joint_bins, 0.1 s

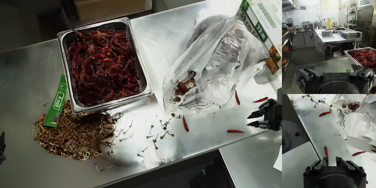R joints -156 22 104 122 21 -29 -58, 268 -404 85, 22 26 -94, 87 -49 7, 21. L joints 110 -61 -76 -135 -42 33 24, 418 333 247, 92 -27 -27, -29 -96 -2, 102. Camera 96 16 928, 40 -13 -91, -31 -95 0

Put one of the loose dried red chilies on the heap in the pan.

129 127 126 127 127 129 127 49 128 128 128 128 128 128 128 255
